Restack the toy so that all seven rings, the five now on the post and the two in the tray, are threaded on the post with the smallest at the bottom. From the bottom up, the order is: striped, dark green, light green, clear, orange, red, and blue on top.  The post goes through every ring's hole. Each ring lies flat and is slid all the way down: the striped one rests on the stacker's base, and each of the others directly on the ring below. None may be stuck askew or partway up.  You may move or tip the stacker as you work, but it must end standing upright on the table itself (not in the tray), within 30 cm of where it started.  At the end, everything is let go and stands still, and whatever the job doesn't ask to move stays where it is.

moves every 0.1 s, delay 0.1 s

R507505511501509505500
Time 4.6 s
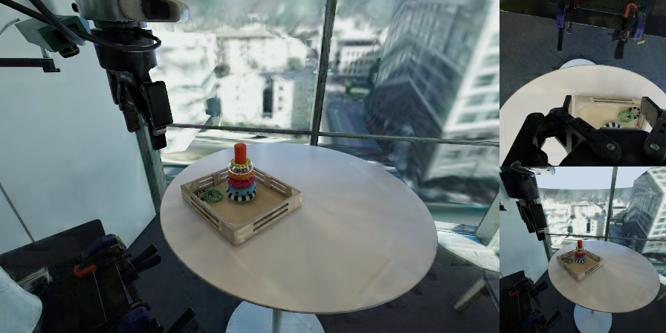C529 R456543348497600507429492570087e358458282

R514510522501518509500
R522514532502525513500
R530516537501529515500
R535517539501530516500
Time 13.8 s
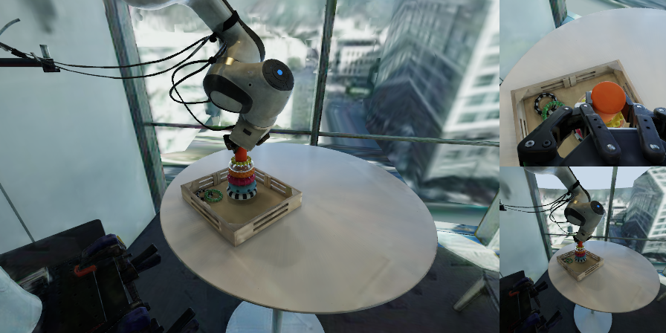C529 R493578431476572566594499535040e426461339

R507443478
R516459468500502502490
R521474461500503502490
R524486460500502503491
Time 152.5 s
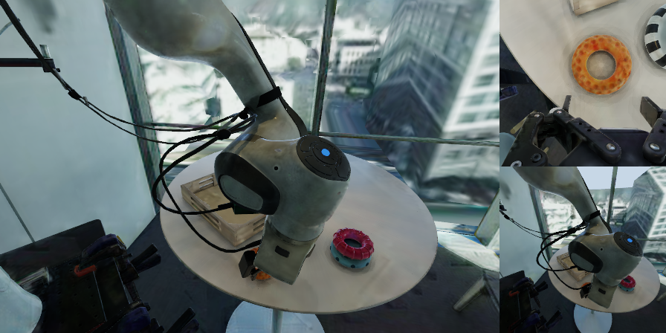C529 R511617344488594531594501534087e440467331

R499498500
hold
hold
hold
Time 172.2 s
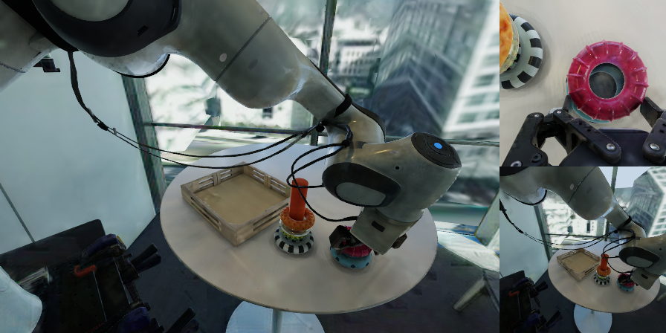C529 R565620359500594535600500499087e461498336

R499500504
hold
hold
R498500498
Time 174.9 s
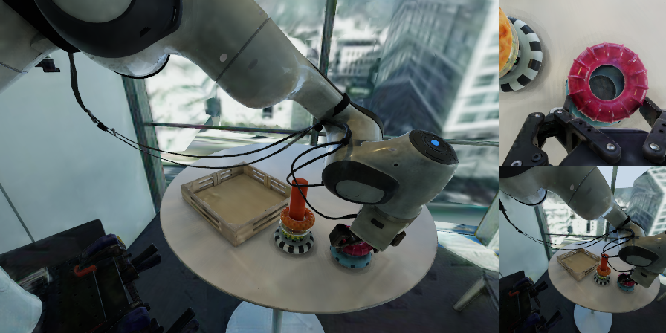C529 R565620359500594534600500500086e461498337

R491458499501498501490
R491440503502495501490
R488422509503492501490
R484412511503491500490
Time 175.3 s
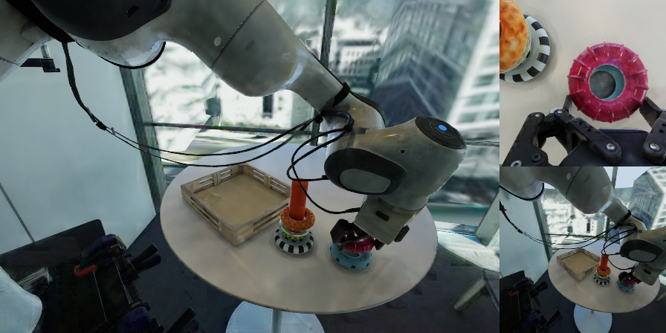C529 R564610357498595532600500505086e458492336

R475411514503490500490
R467413515503490501490
R458418518503490501490
R452423519503490501490
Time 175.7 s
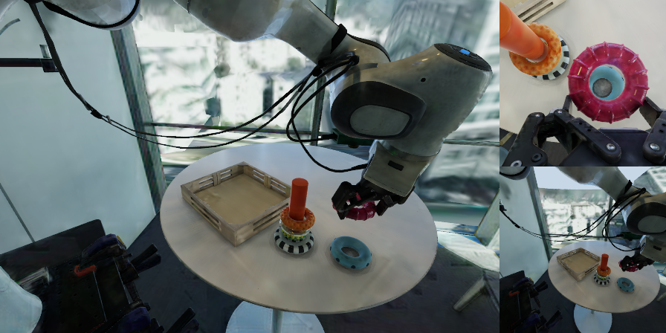C529 R560589359495595532599500514086e451481335

R443431521503489501490
R436437523502489501490
R435460522503490500490
R437479521503491500490
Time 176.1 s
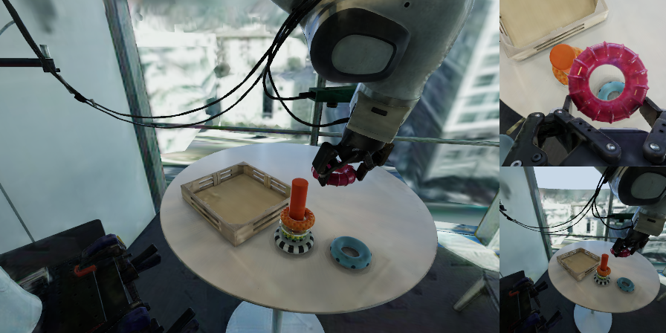C529 R544569366490595530596501527086e439467333

R453500515503493500490
R472512509502496499490
R489515505502498498490
R498513505502500497490
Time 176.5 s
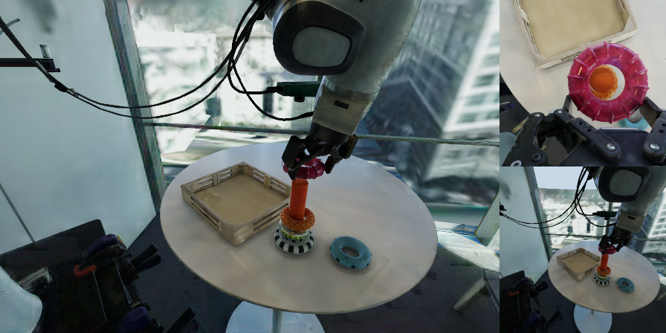C529 R531573368486594530594503534086e432461332

R504505506503501497490
R507498509503502497490
R508494510503502497490
R509493511503502497490
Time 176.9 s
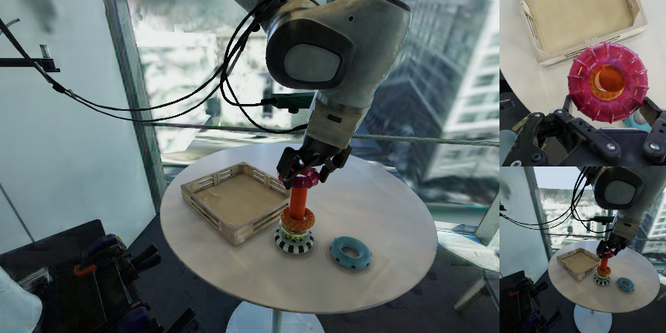C529 R530576367486595529594503535086e432461332

R509493511503502498490
R508493511503502498490
R508493511503502498490
R508493511503502498490
R508493511503502498490
R508493511503502498490
R508493510503502498490
R507493507503501498490
R505494504
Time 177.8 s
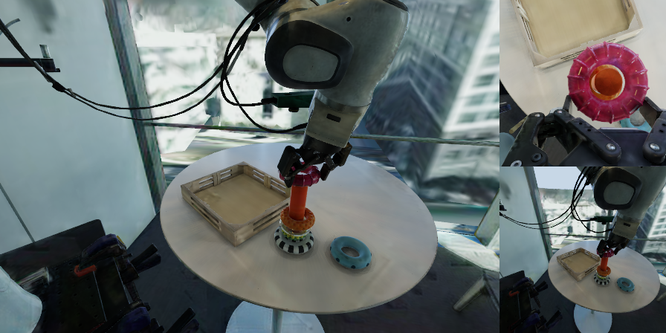C529 R531575369488594531594501534086e432461332

R504495502
R503495502
R503495502
R503495502
R503496501
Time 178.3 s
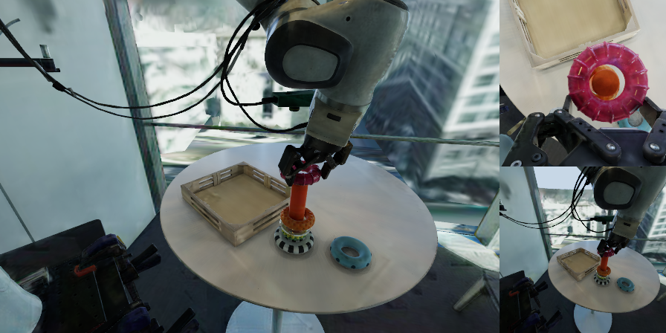C529 R532575369488594532594500534086e432461332

R502497501
R501498500
hold
hold
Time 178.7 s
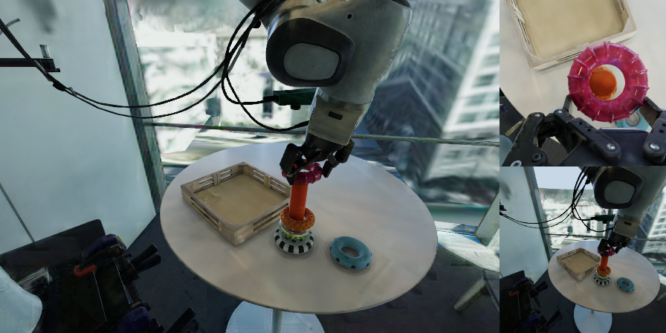C529 R532574370489594532594500534086e432462332

R501504500
R503510500
R504516500
R504522500
R503526499
R503528499
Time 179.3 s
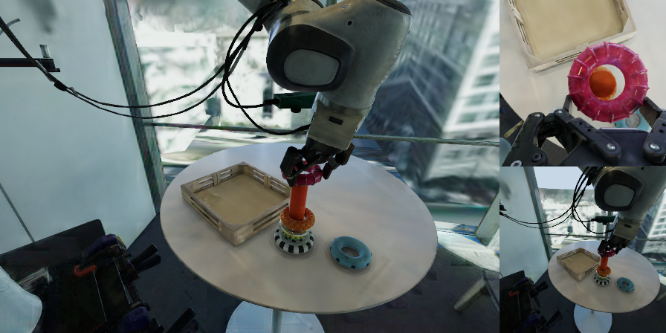C529 R533577370489594533594499534086e433463333

R504535500
R506541500
R505544500
R504543499
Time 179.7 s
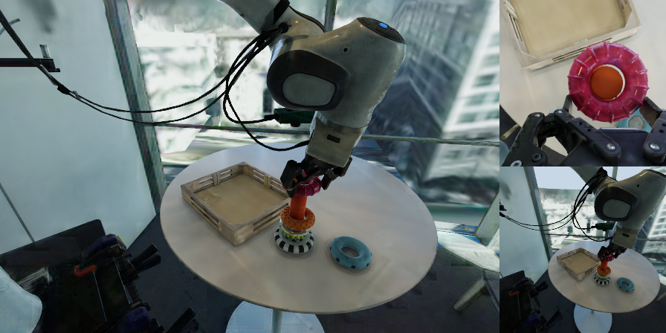C529 R533586370489594533594499534086e437466335

R504538499
R504530499
R502523499
R501519499
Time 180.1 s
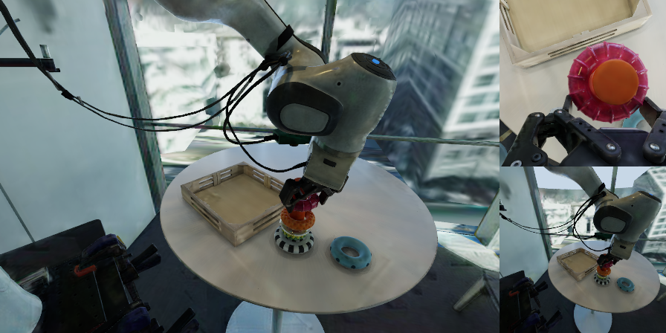C529 R533595370488594533594500534086e440469337

R500516498
R499515498
R498514497
R497515497
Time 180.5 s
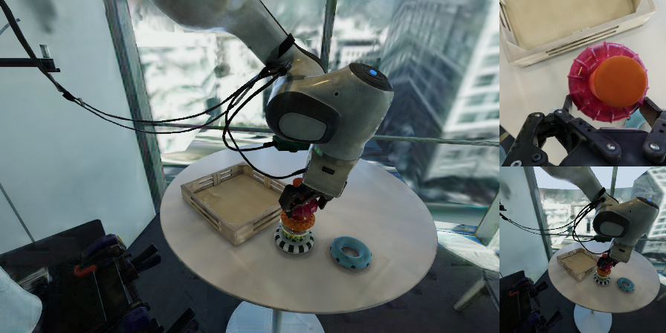C529 R533598370488594533594500534086e441470337

R497516497
R497514497
R498512497499501500514
R498509498
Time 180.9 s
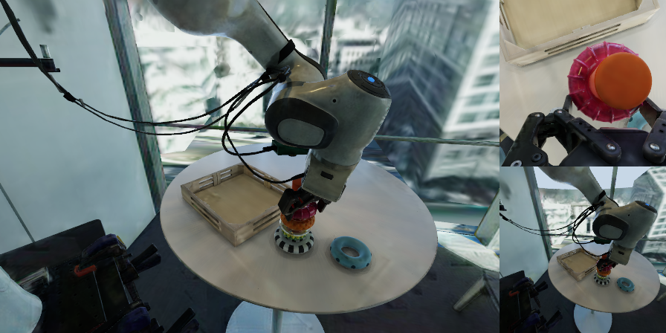C529 R533600370488594533594500534086e442471337

R498508498
R498507498
R498507497
R498507497
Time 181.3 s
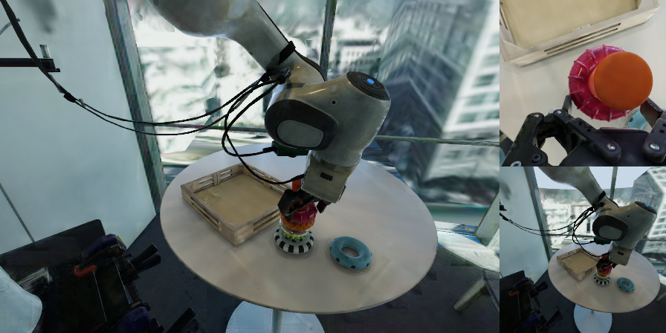C529 R533600370489594533594499534088e442471338

R498507497
R498505498
R499503499
hold
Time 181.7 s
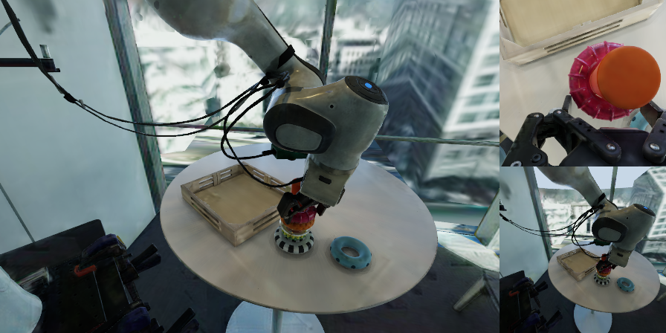C529 R532602369489594532594500533088e442472338

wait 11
R505493488
R510487474
R524487459500505501500
R536488448500510501500
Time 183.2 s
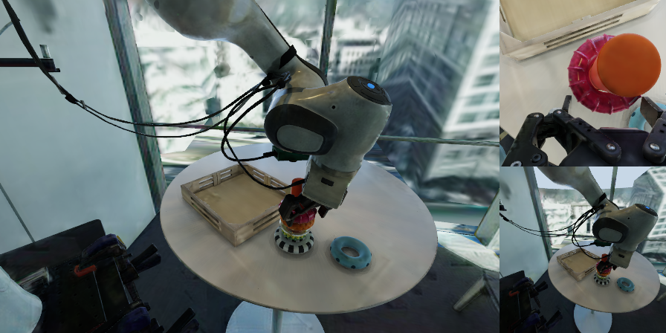C529 R535601364491594532595499532088e443472336

R550500448500514502500
R560514453500517503500
R565533467500519503500
R567547479500519504500
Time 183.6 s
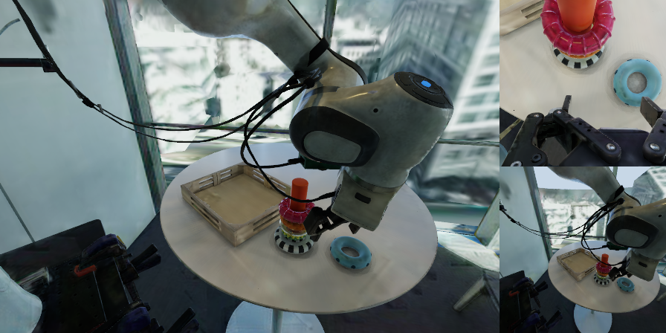C529 R549600348497594534599497516088e449477332

R554553496499516504500
R542552509500514504500
R527537513500509503500
R518521511500506502500
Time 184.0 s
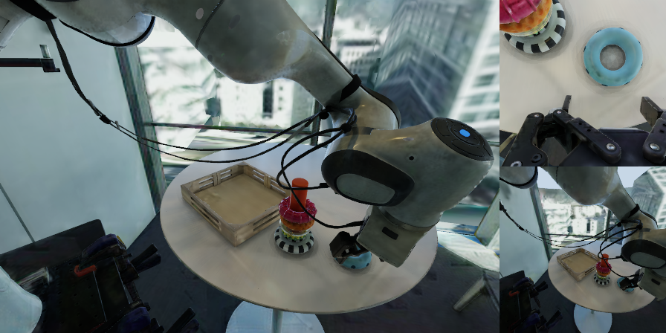C529 R560612346500594534600499503088e458488332

R514508505500504501500
R511501502
R508500501
R506501500
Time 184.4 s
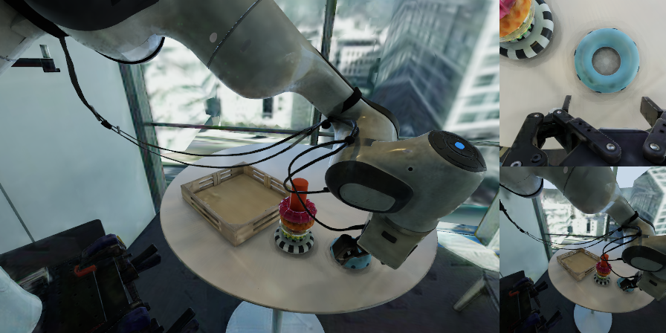C529 R563616348501594534600499501088e460493333

R505502500
R504503500
R504503500
R504503500
R504503500
R504503500
R503503500
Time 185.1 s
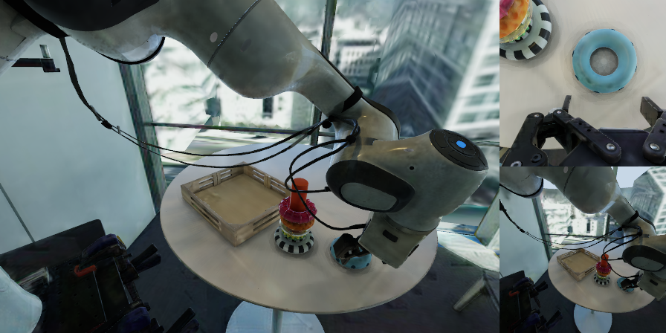C529 R564615348501594534600499500088e460494333

R502503500
hold
hold
hold
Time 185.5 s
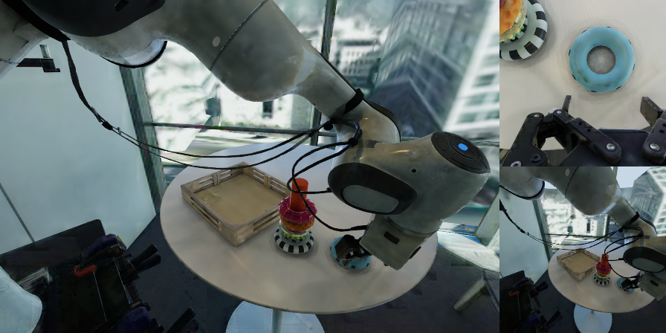C529 R565616347501594534600499499088e461494333

hold
hold
hold
hold
hold
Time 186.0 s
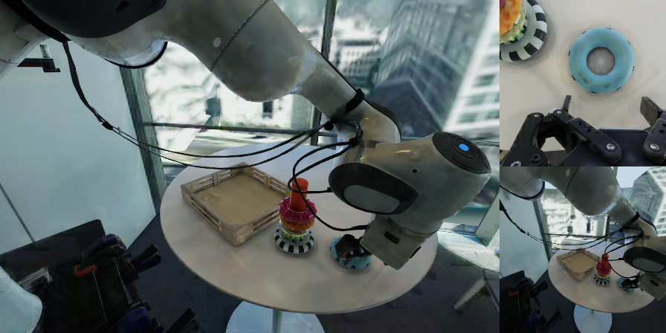C529 R564616348501594534600500499088e461495333

hold
hold
R499510503
R499518506
R500521507
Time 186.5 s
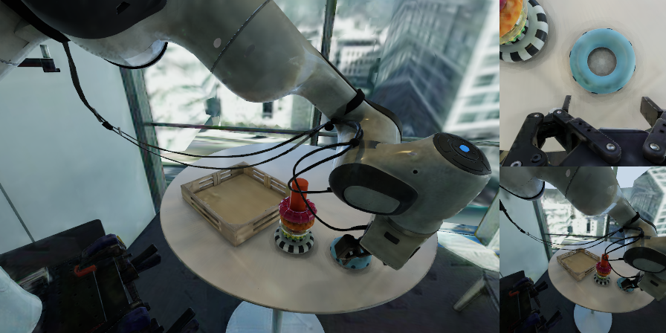C529 R564617348500594535600501499088e461495333

R502522508
R504519508
R506516507
R507513506
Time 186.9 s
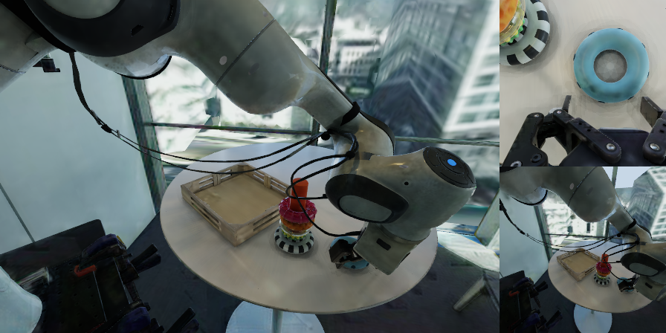C529 R562624351497594534600503500088e462499334

R507510505500501497500
R507506506500501497500
R507504508500501497500
R506503509500502497500
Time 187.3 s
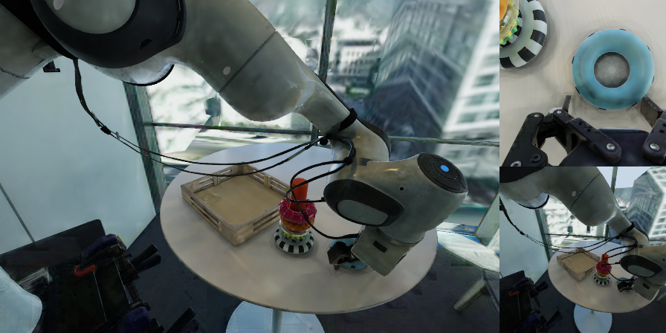C529 R563626353497594534600503501088e463501334

R506503508500502497500
R505503506500502497500
R505503503499501497500
R505502502499501497500
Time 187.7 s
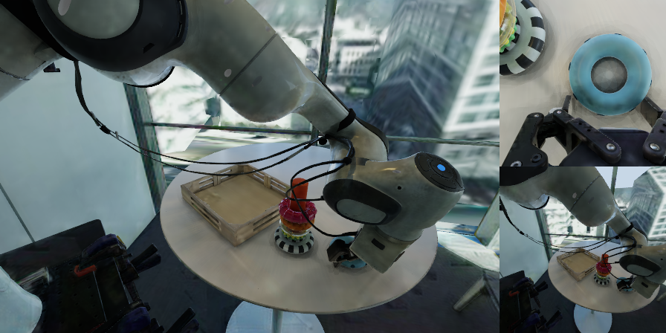C529 R563626355497594535600503500088e463502335

R505502501499501497500
R505501501499501497500
R504502501499501497500
R504502501499501497500
R504502501499501497500
R504502501499501497500
R504501501499501497500
R503501501
hold
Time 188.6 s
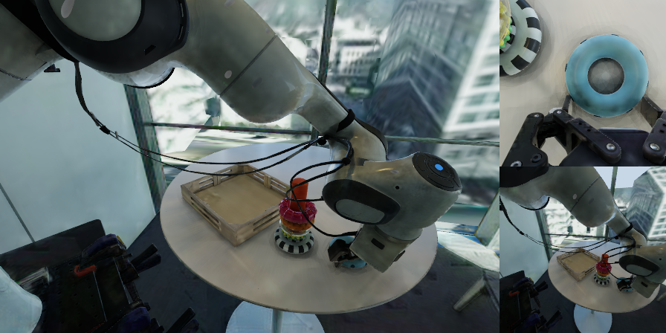C529 R564627355499594534600501500088e463502335

hold
hold
hold
hold
R499500502
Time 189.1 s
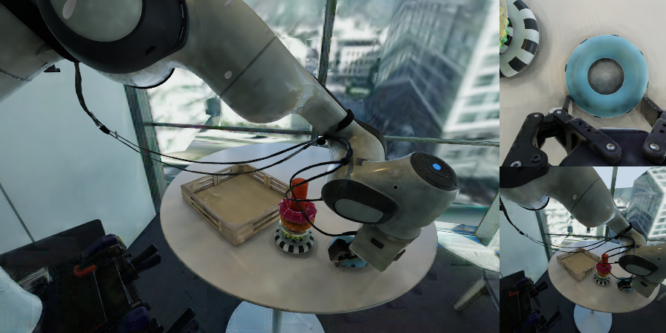C529 R564627355500594534600500499088e463502335

R498500505
R498500506
R498500507
R499500506
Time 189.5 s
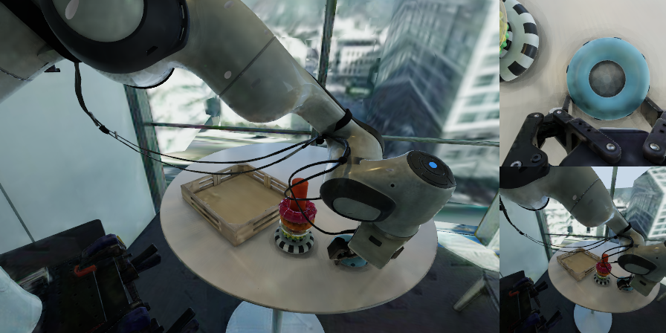C529 R564627357500594534600500500088e463502336

R499500504
hold
R499501500
R500501498
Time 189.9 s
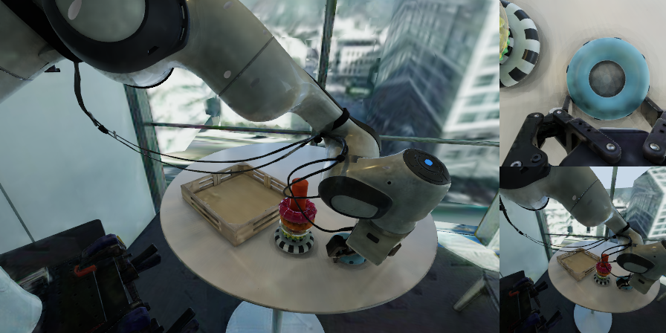C529 R564627358500594534600500500088e463502337

R500500498
R500500497
R500500497500501501474
R500500497500501501474
R499500497500501501477
R499500498500500501477
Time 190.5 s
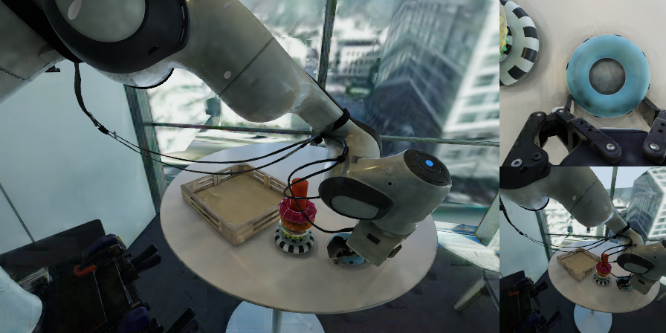C529 R565627357500594534600500499084e463502337

R499500498500500501477
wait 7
R496487499
R494475499
R492453500500497500490
R490434502500494500490
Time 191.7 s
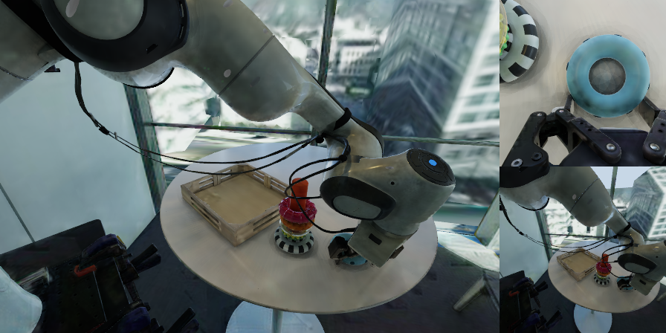C529 R565624356500594534600500499084e462500336

R483417504500491500490
R477409505500490501490
R469407506501489501490
R463409507501489501490
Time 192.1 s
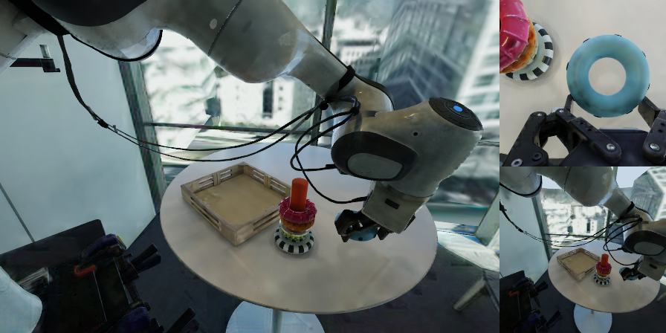C529 R564600358498594534600499509084e456489336

R455414509500488501490
R450418510500488501490
R441425513500488501490
R434431516500488501490
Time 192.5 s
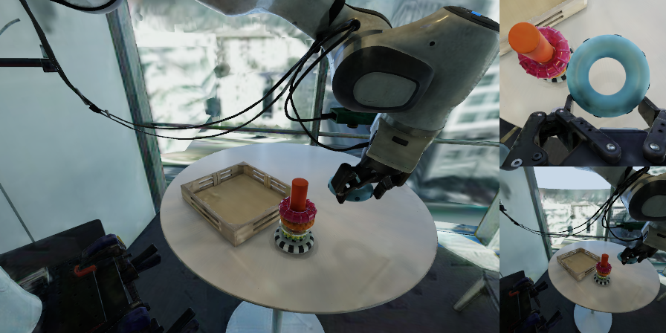C529 R556576361493594533598500520084e446474334

R429458517501489500490
R426482517501489500490
R440508511501491500490
R458523505500492499490
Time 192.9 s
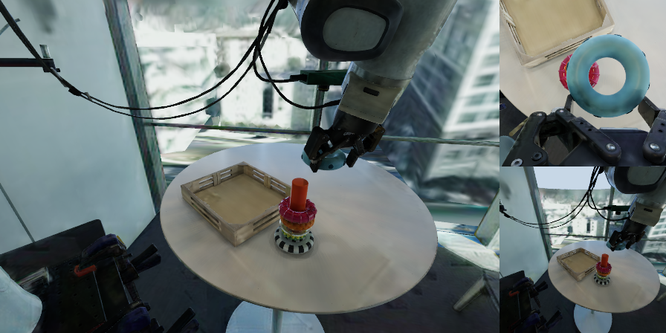C529 R539566368488594533596502529084e436464332

R476527500500494498490
R487524498500496497490
R494514499501497496490
R497506502501498496490
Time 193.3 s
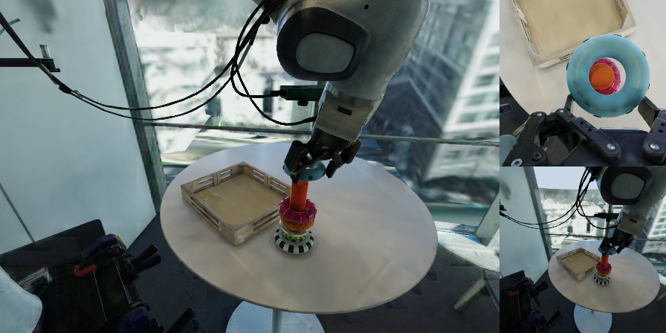C529 R533574367486594531595504532084e433462332

R499502503501498496490
R499499504502498497490
R499499504502498497490
R499499504502498497490
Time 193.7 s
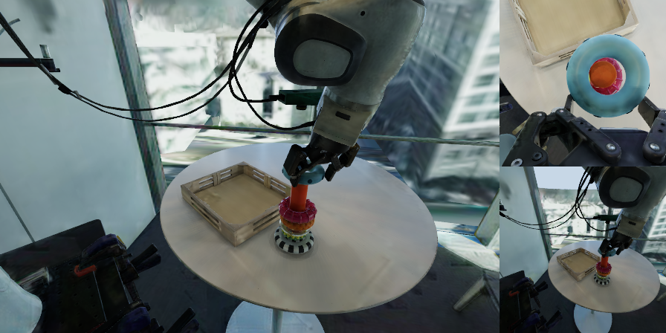C529 R533574367486594531595503532084e433463332

R499499504502498497490
R499499504502498497490
R499499504502498497490
R498499504502498497490
R497498503
R497497502
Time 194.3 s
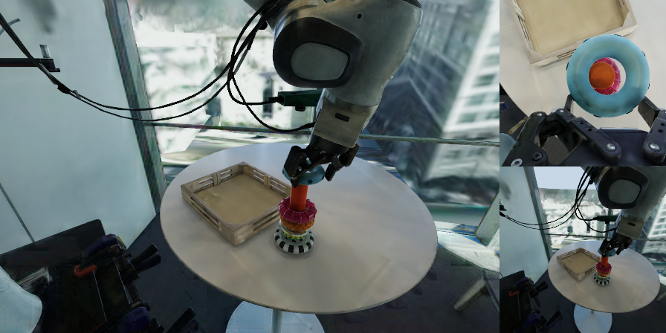C529 R534575367488594531594501533084e433462333

R497496501
R497496500
R497496500
R499501501
R501506502
R502511502
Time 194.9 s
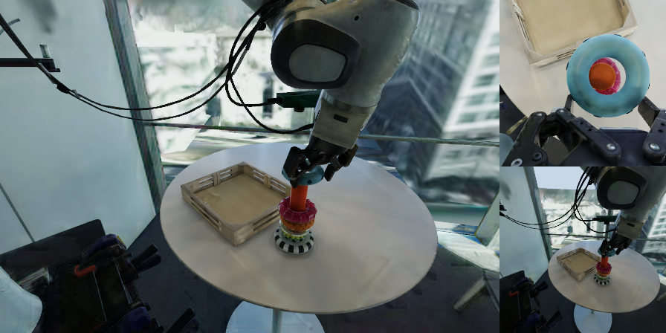C529 R533575368488594532594500534083e433463333

R502516501
R503520500
R503522499
R503523499
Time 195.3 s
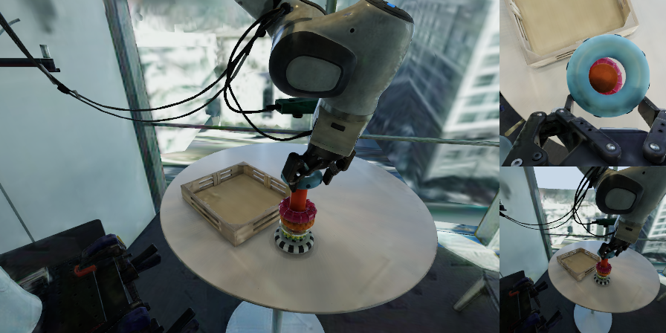C529 R533580368488594532594500534083e434464333

R502524499
R502525499
R501525499
R501520499
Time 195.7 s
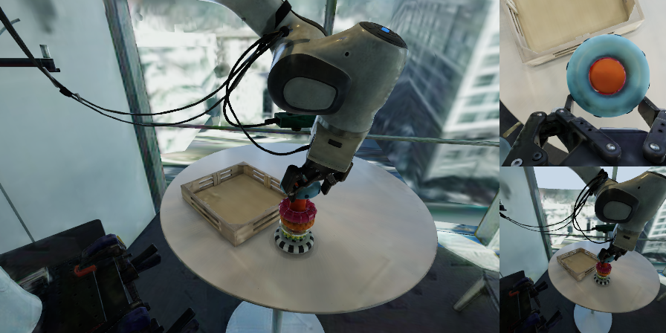C529 R533587368488594532594500534083e436466335

R501517500
R502514500
R502512500
R502512500
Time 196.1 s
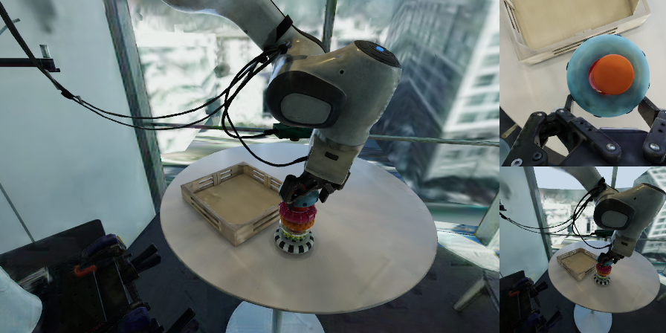C529 R533591368488594532594500534083e438467336

R502510499
R502511500
R502511500
R502509500
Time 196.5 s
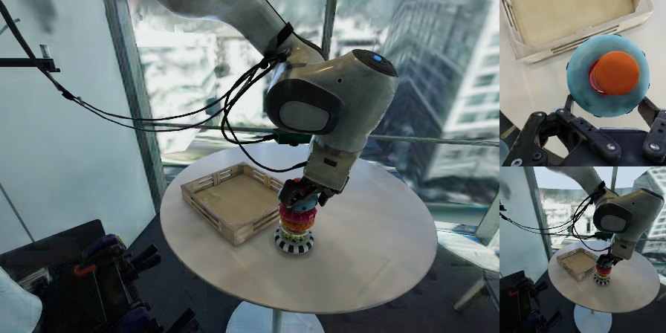C529 R532593368488594532594500534083e439468336

R502506500500500500514
R503504500
R503502500
R503502500
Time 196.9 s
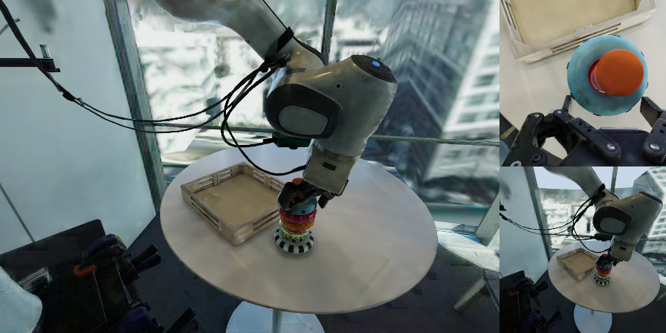C529 R532595368488594532594500534087e439469337

R503502500
R503502500
R503502500
R503502501
R503502501
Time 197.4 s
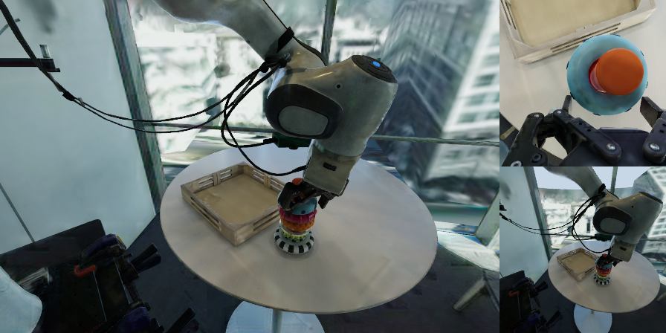C529 R532595367488594532594500533087e439469336

R502501501
R502501501
R502500501
R502500501
R502500501
R502500501
R502500501
R502500501
R502500501
R502500501
R502500500
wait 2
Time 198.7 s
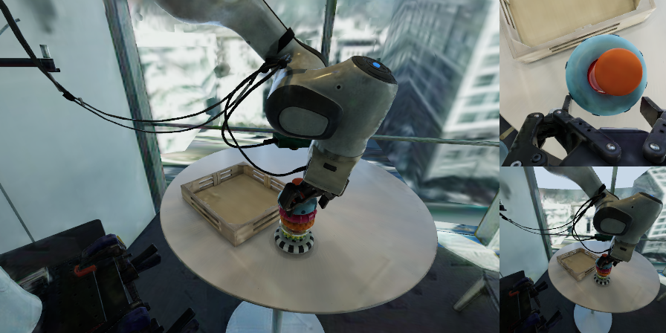C529 R533595368489594532594500534087e440469336

hold
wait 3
R504493487
R509486474
R513471462
